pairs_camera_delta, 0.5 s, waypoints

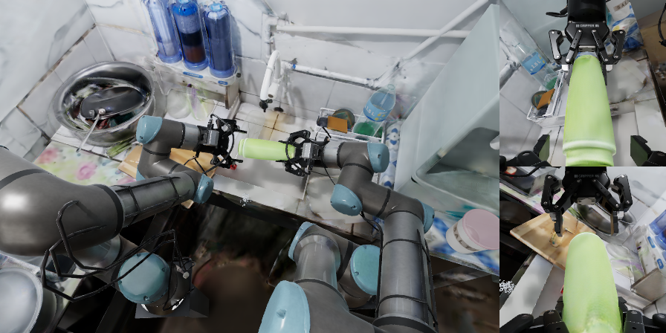R 100 -47 924, -71 -8 70, 14 -99 3, 55. L -20 -63 922, 81 11 57, -13 99 -1, 88. Camera 986, 1 -51 -86

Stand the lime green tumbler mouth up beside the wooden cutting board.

R: position x=+0 y=+0 z=+0 grip=-40 | L: position x=+31 y=+3 z=+21 rotation rx=+0.3 ry=+0.1 rz=+0.0
